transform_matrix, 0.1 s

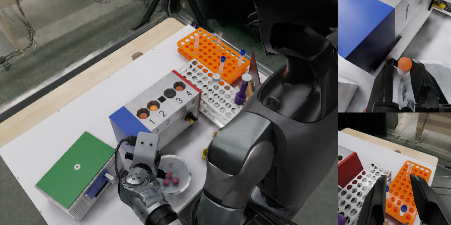R 259 -250 243, 79 49 -38, 52 -86 -2, 30. L 198 159 84, 45 -65 -61, -82 -57 0, 19. Camera -75 345 773, 41 -36 -84, -66 -75 0
right matrix: 0.336 0.517 0.787 0.259 0.181 -0.855 0.485 -0.250 0.924 -0.020 -0.381 0.243; gripper: 0.030
left matrix: 0.346 -0.823 0.451 0.198 -0.498 -0.569 -0.655 0.159 0.795 0.002 -0.606 0.084; gripper: 0.019

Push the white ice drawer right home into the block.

right matrix: 0.336 0.517 0.787 0.259 0.180 -0.855 0.486 -0.250 0.925 -0.021 -0.380 0.243
left matrix: 0.335 -0.823 0.459 0.200 -0.502 -0.568 -0.652 0.159 0.797 -0.012 -0.604 0.085
